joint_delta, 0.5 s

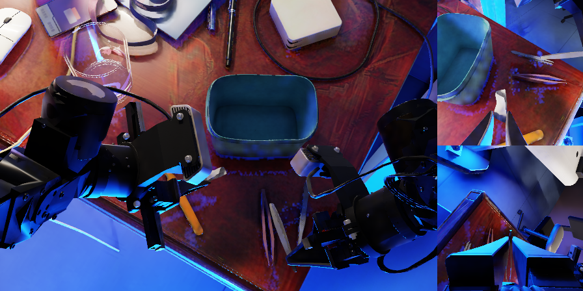R joints 13 103 67 -58 -43 -8, 266 -115 70, -22 66 -72, -25 68 69, 3. L joints -27 111 65 -2 39 37, 362 -4 61, 16 -80 -58, -98 -21 1, 12. Camera 159 -5 689, 36 -3 -93, 1 -100 4

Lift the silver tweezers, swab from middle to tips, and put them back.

R780609659494941809497 L669534567215635843496
